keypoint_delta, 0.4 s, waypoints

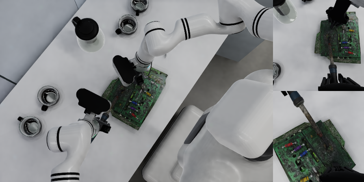R -17 984 259, -21 97 -11, -48 0 87, 0. L -123 903 86, 10 97 21, 90 0 -44, 19. Camera 1024, 0 98 21, 100 0 0

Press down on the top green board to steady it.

R503484504518501478489501516 L500486499483501509516501492
